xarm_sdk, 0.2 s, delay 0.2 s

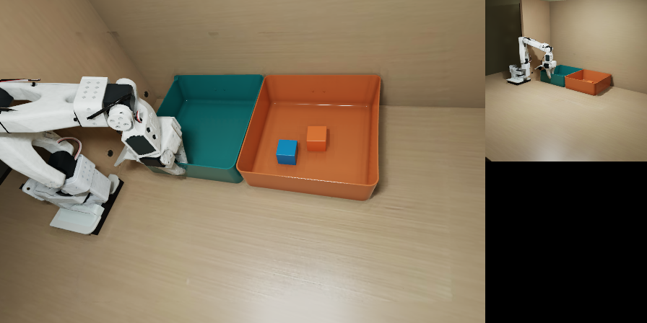R 164 62 48, 2 -3 -100, 1 100 -3, 4. Camera 403 -98 396, -33 46 -82, 94 25 -24
arm.set_servo_cartesian([164.2, 62.3, 48.2, -178.1, 1.2, 179.5])
arm.set_gripper_position(26)

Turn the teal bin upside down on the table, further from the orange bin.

arm.set_servo_cartesian([161.9, 42.2, 97.4, -178.6, 4.0, 186.0])
arm.set_gripper_position(0)
